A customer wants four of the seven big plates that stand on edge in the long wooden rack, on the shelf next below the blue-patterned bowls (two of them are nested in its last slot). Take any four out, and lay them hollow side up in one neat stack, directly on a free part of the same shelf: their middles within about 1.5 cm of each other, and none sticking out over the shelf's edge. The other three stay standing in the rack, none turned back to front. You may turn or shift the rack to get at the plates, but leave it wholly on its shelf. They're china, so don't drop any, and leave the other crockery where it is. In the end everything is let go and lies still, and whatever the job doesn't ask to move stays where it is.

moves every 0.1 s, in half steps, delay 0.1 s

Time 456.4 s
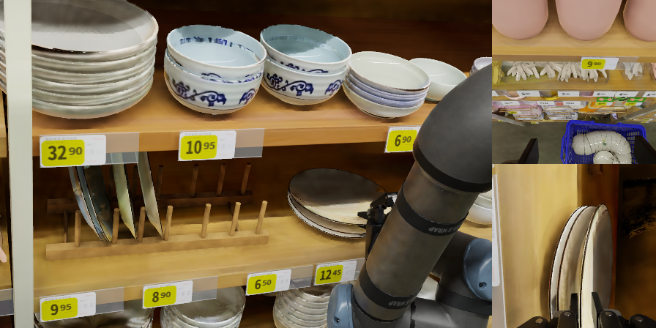C533 R582665475468544584484410540016 L373575342486589544593497536088

R523454393498502506500
R495454393494504515500
R469454394491506524500
R431458399488508538500
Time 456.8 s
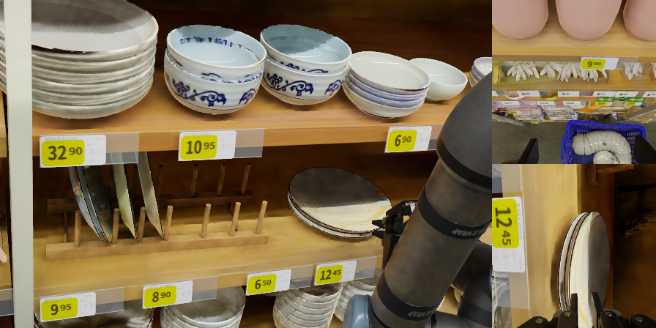C533 R585660463468544584486410541016 L373575342486589544593497536088

R401458405484510549500
R361460409479514562500
R331462415475516572500
R305464422472518579500
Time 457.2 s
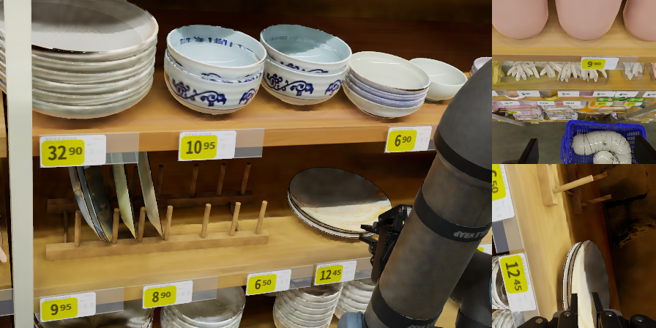C533 R574654452463542583505412547016 L373575342486589544593497536088

R287468430470520585500
R280472438469520587500
R275474445471520587500
R275480451470520585500
